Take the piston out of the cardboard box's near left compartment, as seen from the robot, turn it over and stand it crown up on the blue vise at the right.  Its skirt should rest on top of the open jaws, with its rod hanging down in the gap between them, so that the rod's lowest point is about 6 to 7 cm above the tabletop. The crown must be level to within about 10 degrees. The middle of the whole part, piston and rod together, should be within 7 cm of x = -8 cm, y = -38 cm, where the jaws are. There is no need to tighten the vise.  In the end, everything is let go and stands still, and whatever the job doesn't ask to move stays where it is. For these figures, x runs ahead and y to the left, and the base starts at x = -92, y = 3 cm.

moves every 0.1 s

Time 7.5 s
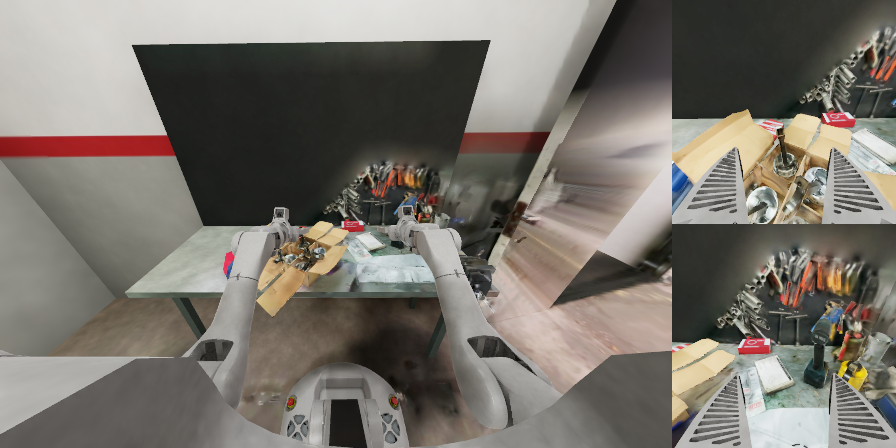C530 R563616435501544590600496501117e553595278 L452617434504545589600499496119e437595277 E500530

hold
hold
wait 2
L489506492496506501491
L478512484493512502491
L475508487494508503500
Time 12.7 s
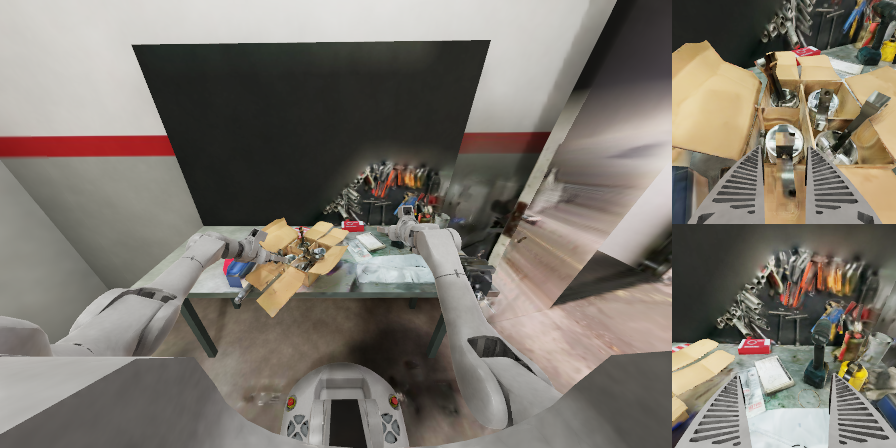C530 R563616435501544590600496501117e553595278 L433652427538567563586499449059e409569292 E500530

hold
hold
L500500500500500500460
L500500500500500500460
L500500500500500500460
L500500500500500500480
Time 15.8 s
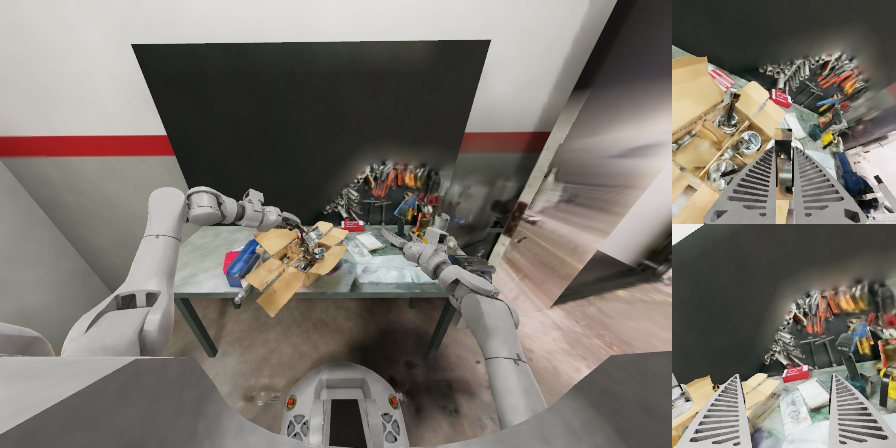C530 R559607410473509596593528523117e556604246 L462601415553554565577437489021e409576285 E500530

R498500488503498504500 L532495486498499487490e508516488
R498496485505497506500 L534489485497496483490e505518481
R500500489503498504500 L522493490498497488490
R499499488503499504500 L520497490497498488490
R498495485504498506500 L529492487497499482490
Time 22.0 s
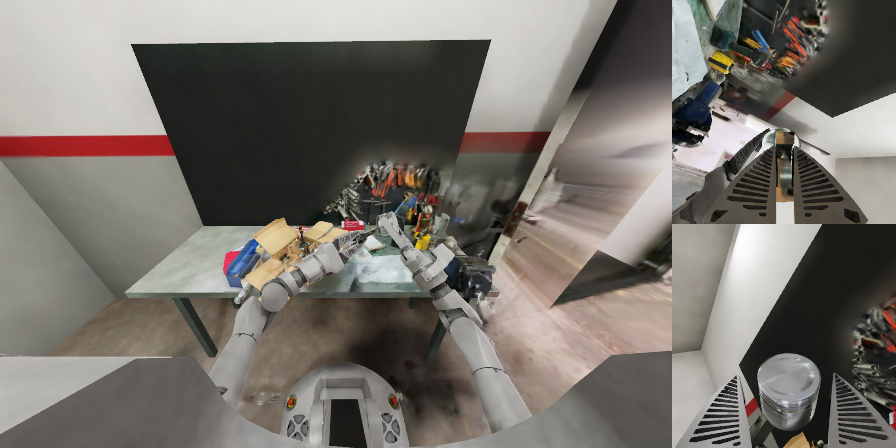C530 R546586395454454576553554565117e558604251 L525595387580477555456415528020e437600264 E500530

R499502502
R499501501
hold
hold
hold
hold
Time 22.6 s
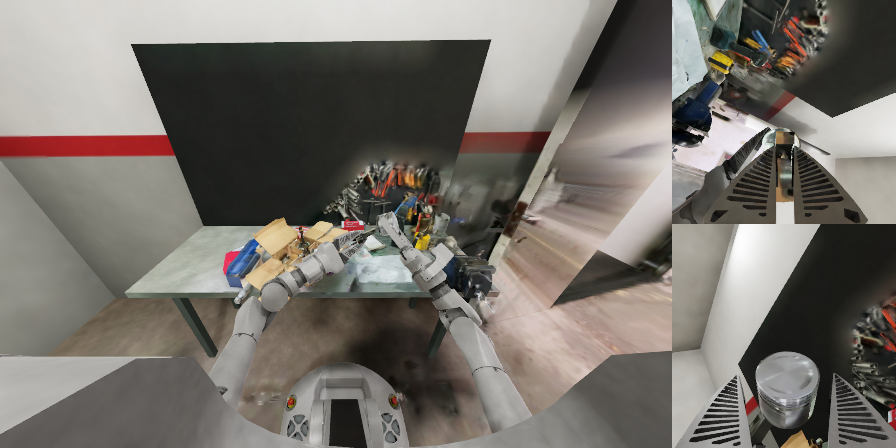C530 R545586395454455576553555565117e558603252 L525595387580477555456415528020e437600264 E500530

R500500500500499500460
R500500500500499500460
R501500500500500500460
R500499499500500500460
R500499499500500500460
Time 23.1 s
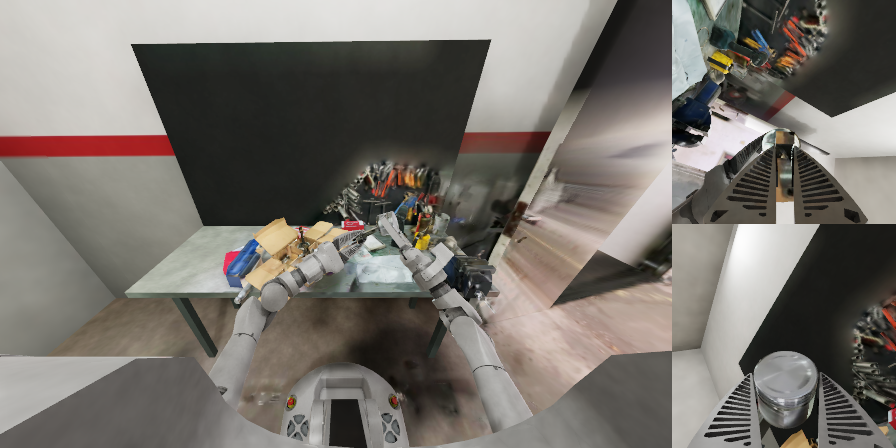C530 R545586396453455576553554565084e558603252 L525595387580476555456415528020e437600264 E500530

R500500499500500500460
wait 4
L500501500500500500540
L500501500500500500540
L500502500500500501540
R501498500 L501503500499500501526
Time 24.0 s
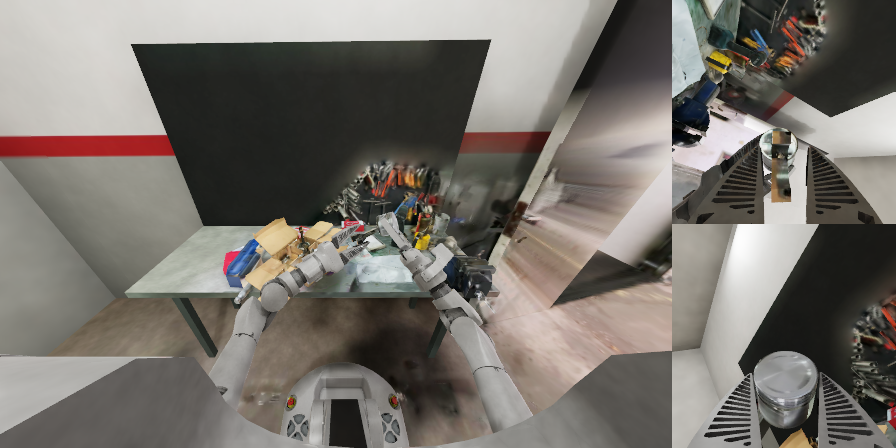C530 R545587395453455576553555565084e558604252 L524594387580476555455415528065e437600264 E500530

R501498500 L501503500499500501517
L499502501499500500507
hold
hold
hold
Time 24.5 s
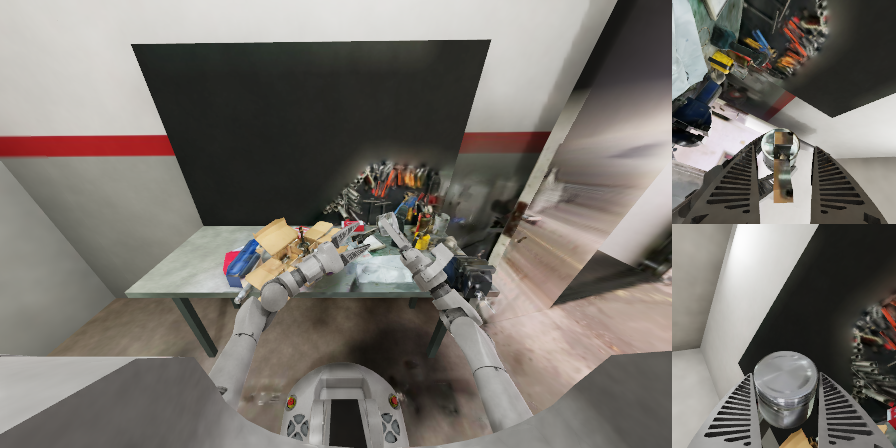C530 R545587395453455576553555565084e559603252 L525595387580477555456415528076e437600264 E500530

R513496508 L500500499
R525493516499501500490 L500501498500501501500
R533490520 L500502497
R522492514500501499490 L501501497500502501500
R522500507495506496490 L502500495e492497504
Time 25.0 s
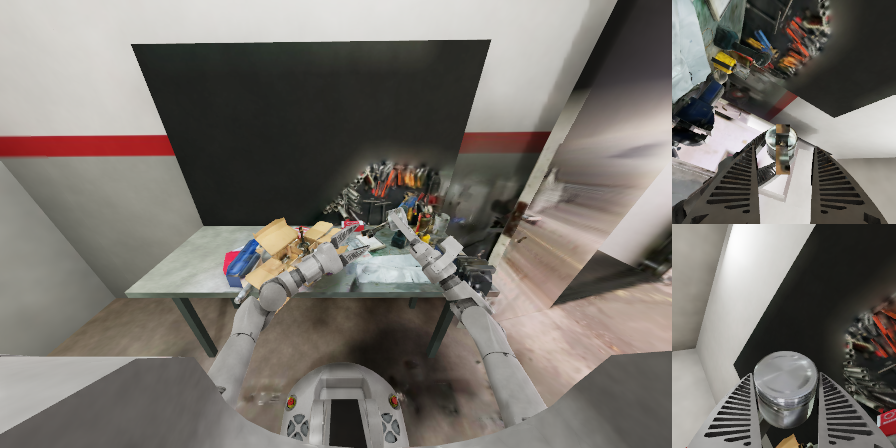C530 R556585402455458579556555562084e563603257 L525596387581478554457415530076e436600265 E500530

R527508504490511493490 L502500494500503501500
R528515498488512490490 L499502496500503501500
R525518496488512490490 L501503495500503501500
R525517496488512490490 L502500494500503501500
R525516496488512491490 L502500494500503501500
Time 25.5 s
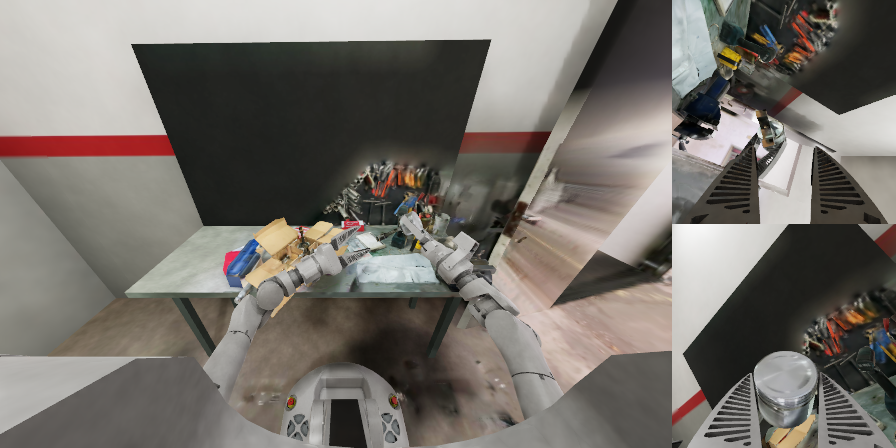C530 R570592403469482593576555536084e565604244 L525597385584480551460414532076e433598266 E500530

R525515496488512491490 L502500494500503501500
R525515497488512490490 L502501493500504501500
R526515497489512490490 L502501493500504501500e489494507
R527514497489513490490 L502501494500503501500e489494506
R526514497488513491490 L499502497500502501500
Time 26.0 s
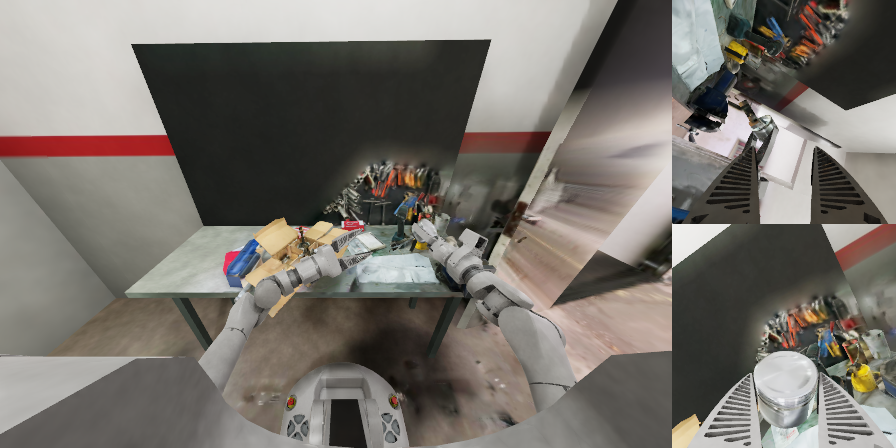C530 R584600402490507599589545506084e565604239 L526598381587482546463414535076e429596268 E500530

R524512497488512491490 L499500497500502501500
R524512498489512490490 L501500495500503501500
R525509499489512490490 L502500493501504501500
R525508500489512491490 L502500493501503501500
R526507500490512491490 L501500494500503501500
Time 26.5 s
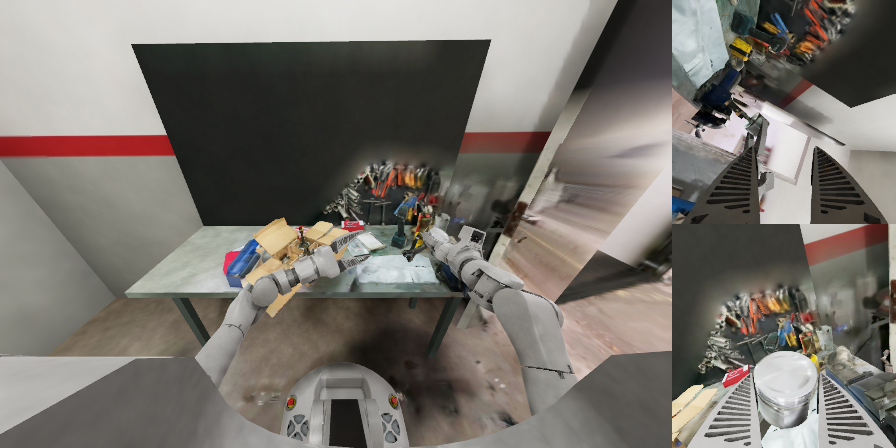C530 R596608401512527596593530480084e563604242 L526599380589483543465414537076e428595270 E500530

R526507501490512490490 L502501493500503501500e490493506
R527507500489513490490e487498527 L502501494500503501500e489492508
R527507501489513491490e486496530 L498501498500502501500
R526508501490513491490 L498500498500503501500
R530510501492510493490 L500500495500503501500
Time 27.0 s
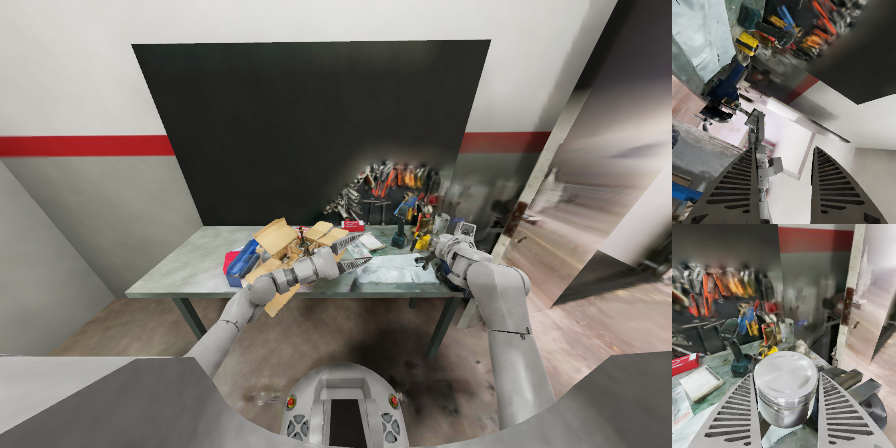C530 R610615400539542582589506455084e558603254 L526600377591485539469414540076e424592273 E500530

R533512501494507495490 L501500495
R536512499496506495490 L502500495500502501500
R525506499498504496490 L502501495e494495505
R521504499499502498490 L501500497e494494506
R522504500 L498499501501501500500
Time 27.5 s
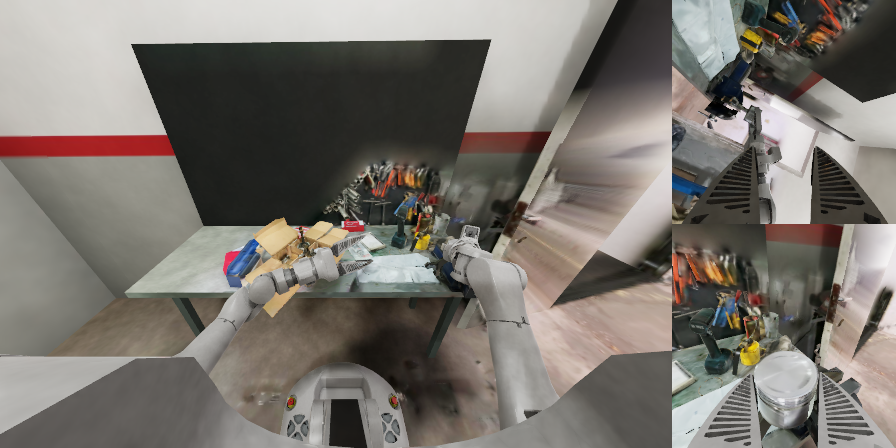C530 R622621400546545577586499449084e561603259 L527601375592486536471414541076e422591274 E500530

R521504500 L499498500
R515503501 L500497498
R513503500 L501498498
R512503499 L501498497
R510503499 L501498497
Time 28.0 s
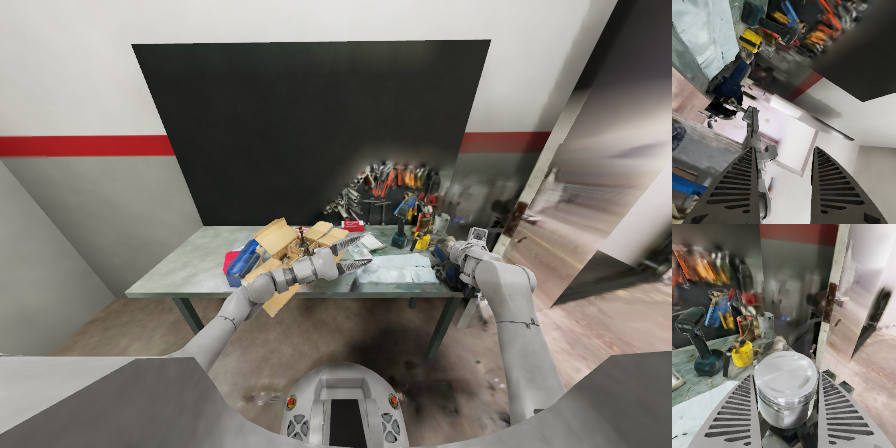C530 R627623400546545577586499449084e564603259 L526601376592486536471413541076e422590275 E500530

R509503499 L501499497500501500500e494495503
R508502499 L500500497e494495504
R509502498 L497499503
R508502499 L500498501
R506502499
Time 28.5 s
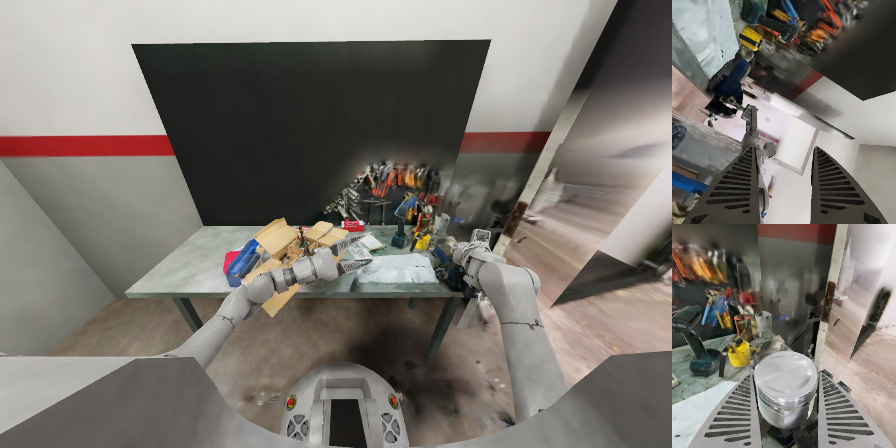C530 R630625400546545577586499449084e566603259 L527600375593486535471413541076e420589276 E500530

R504500499
R503499499
R503500499
R503500499
R503499499
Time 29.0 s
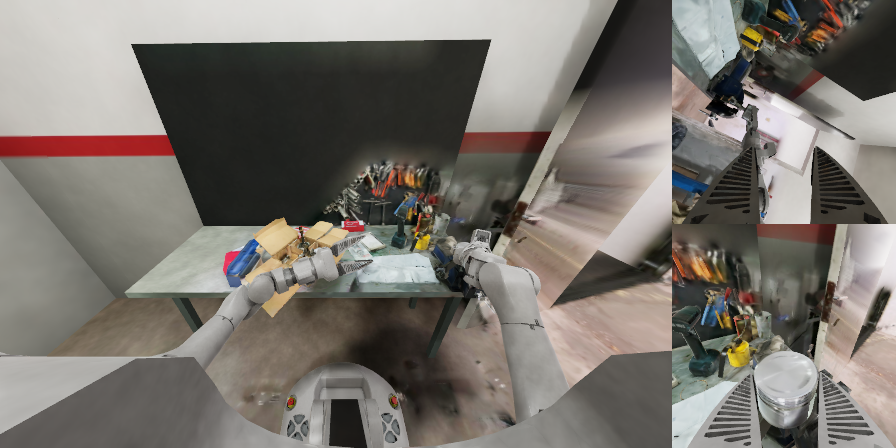C530 R631625400546544577586499449084e566603259 L527601375593486535471413541076e420589276 E500530

R502499499
hold
hold
R507502498501500500490
R512504498502500500490
R514508497
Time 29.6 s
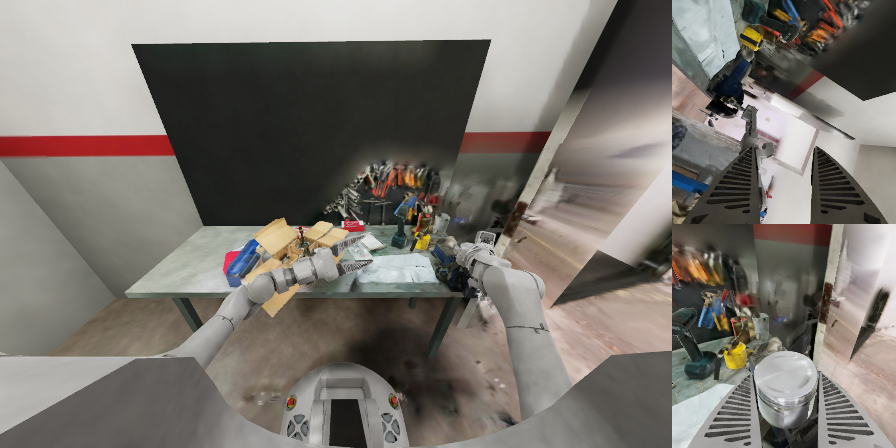C530 R634625400546543577586499449084e567603258 L527601375593486535471413541076e420589276 E500530

R513509498
R512508499
R510506500
R508505500
R504503500
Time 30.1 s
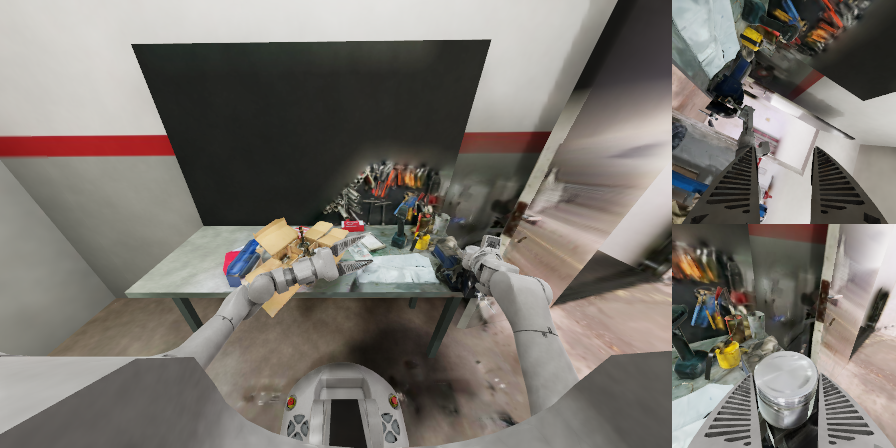C530 R640629399547543577586499449084e570603257 L527601375593486535471413541076e420589276 E500530

R503503500
R503503500
R505504499
R503503500
R502503500
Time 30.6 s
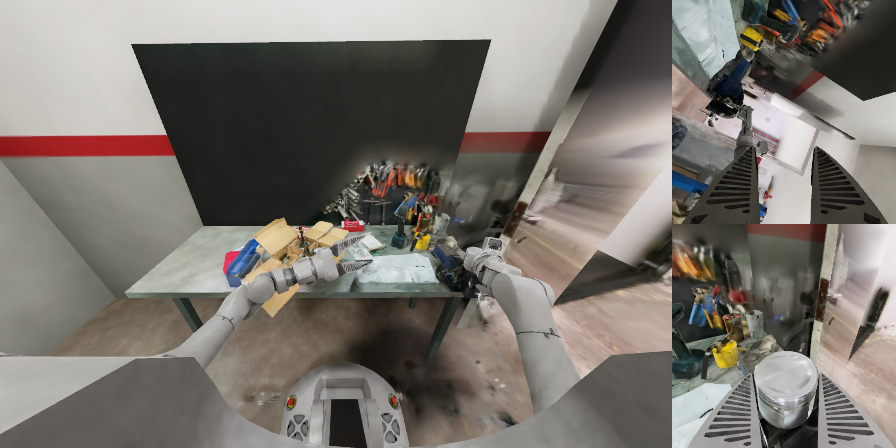C530 R641630399546543577586499449084e571603257 L527601375593486535471413541076e420589276 E500530

R501504500
R501503500
hold
hold
hold
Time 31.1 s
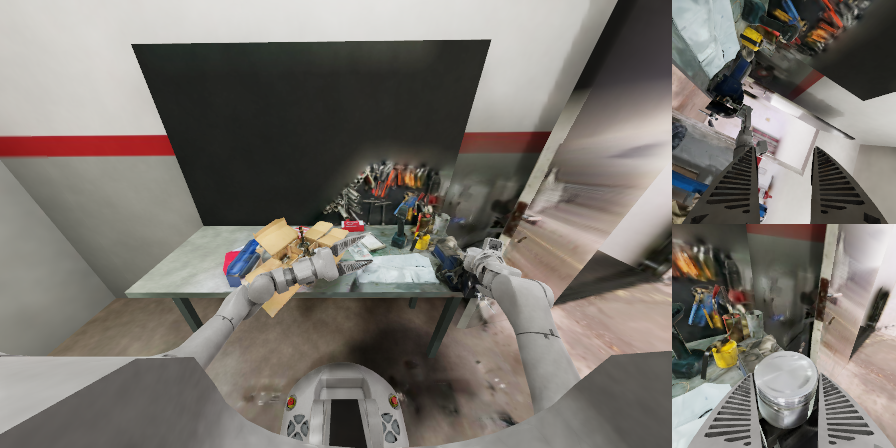C530 R642631400546543578586500449084e571603257 L527601375593486535471413541076e420589276 E500530

R500501499500500500537
R500501499500500500537
R500501499500500500532
R499503499499499500508
R499502499
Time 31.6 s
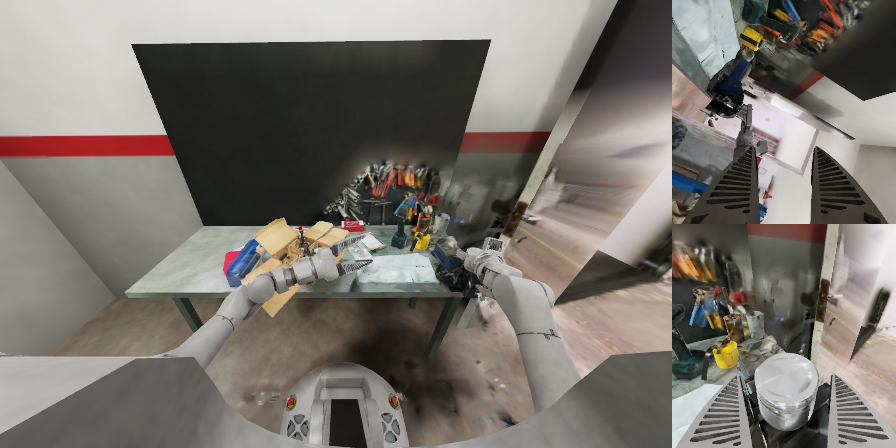C530 R642631400546542578586500449116e571603256 L527601375593486535471413541076e420589276 E500530

R500502499
hold
R493493488
R486486477
R485487477
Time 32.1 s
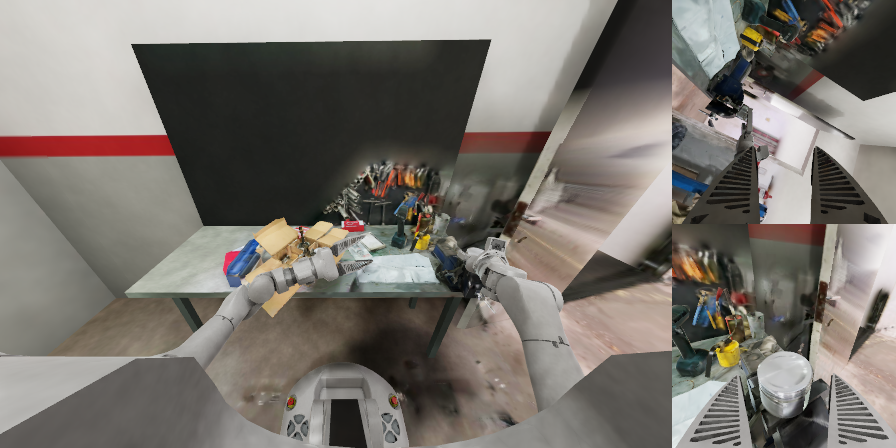C530 R639627394546543578586499449116e570603252 L527601375593486535471413541076e420589276 E500530

R484487476
R484486476
R485487478
R491493487
R493495489
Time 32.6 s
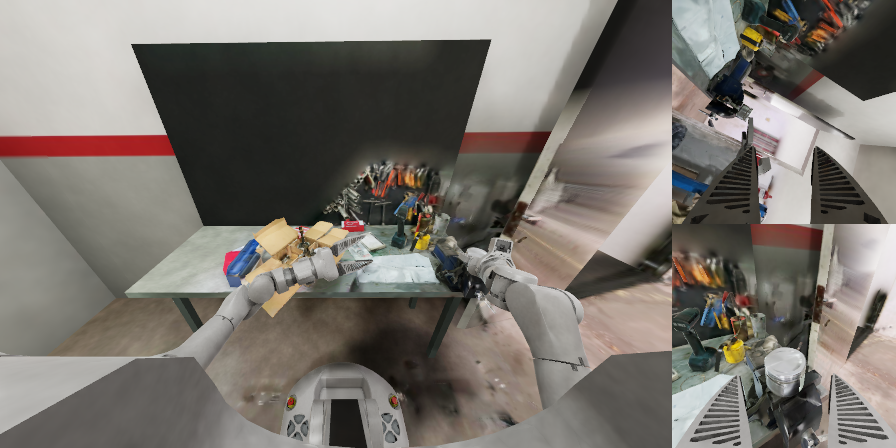C530 R633621385546543578586499449116e566604245 L527601375593486535471413541076e420589276 E500530

R493493488
R492493489
R493495491
R494496493
R495497494
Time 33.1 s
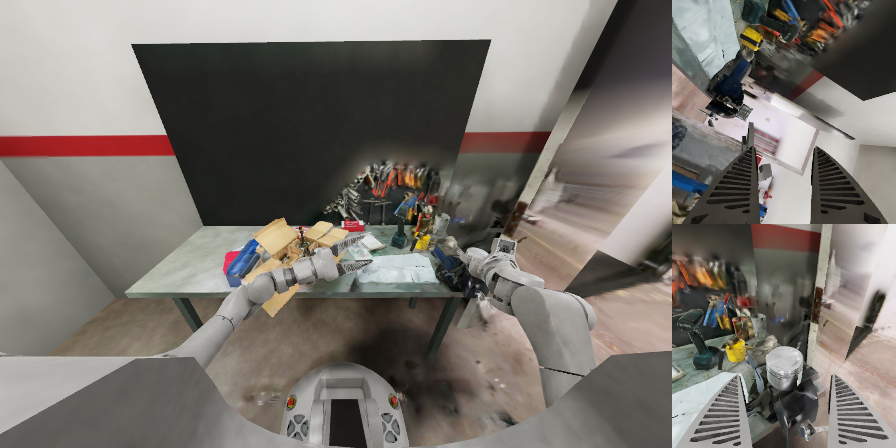C530 R631618381546543578586499449116e565604241 L527601375593486535471413541076e420589276 E500530

R496497495
R496497495
R496497495
R496497495
R497498497
